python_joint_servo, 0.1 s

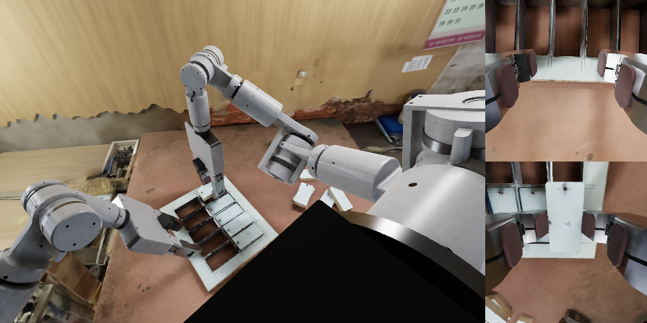R joints 155 -85 57 64 -144 118 -56, 519 -295 62, 0 0 -100, 100 -10 0, 51. L joints -125 -107 153 -86 -35 91 16, 422 -123 39, -2 -42 -91, -100 6 -1, 102. Torso joints 331. Base. Head -41 47. Camera 47 -38 774, 51 -45 -73, -66 -75 0
right.servo_j([2.702, -1.492, 0.997, 1.112, -2.510, 2.067, -0.971])
right.gripper.move(0.051)
left.servo_j([-2.190, -1.860, 2.677, -1.500, -0.617, 1.581, 0.287])
left.gripper.move(0.102)
torso.move(0.331)
base.move(0.000, 0.000, 0.000)
head.move(-0.716, 0.818)

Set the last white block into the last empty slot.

right.servo_j([2.685, -1.489, 0.994, 1.111, -2.515, 2.052, -0.975])
right.gripper.move(0.050)
base.move(0.000, 0.000, -0.001)
head.move(-0.714, 0.818)
